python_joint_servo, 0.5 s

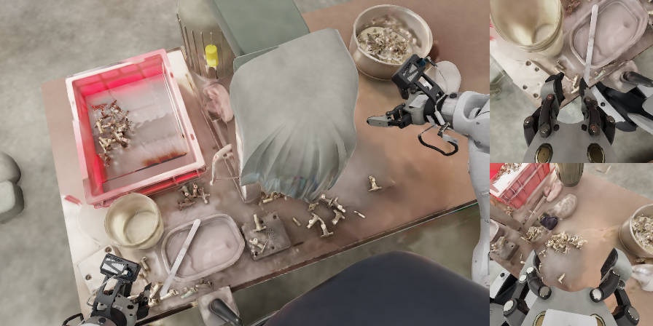R joints -78 -46 122 -107 -23 -26 80, 454 -438 248, 73 32 -60, 39 -92 -2, 121. L joints 96 -62 -99 -132 44 -29 -80, 346 231 123, 46 -40 -80, -69 -72 -4, 27. Camera 203 42 937, 34 -17 -92, -45 -89 0
right.servo_j([-1.361, -0.799, 2.128, -1.859, -0.397, -0.460, 1.389])
right.gripper.move(0.121)
left.servo_j([1.673, -1.084, -1.732, -2.296, 0.767, -0.502, -1.390])
left.gripper.move(0.027)

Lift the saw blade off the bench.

left.servo_j([1.612, -0.967, -1.536, -2.262, 0.757, -0.432, -1.417])
left.gripper.move(0.026)
